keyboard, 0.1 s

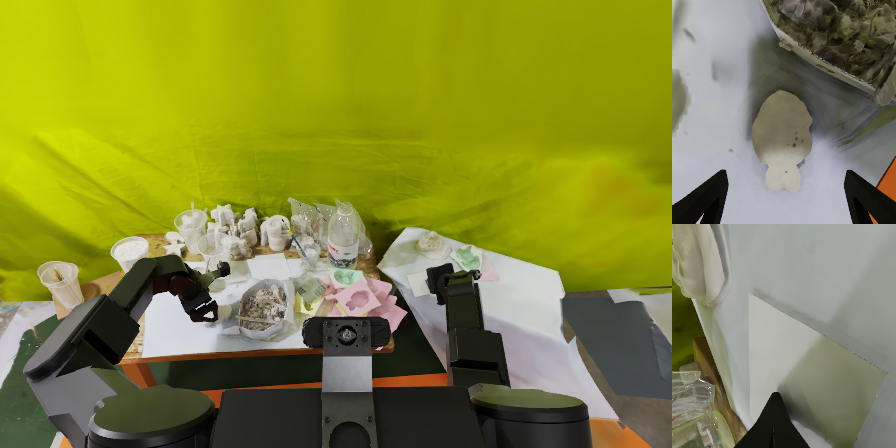R 299 937 815, -27 66 70, 26 75 -61, 0. L -293 901 677, 27 95 16, 53 -1 -85, 73. Camera 961, 2 67 75, 100 -3 0

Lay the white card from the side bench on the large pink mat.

R> a4 s6 L> a3 r13 s3
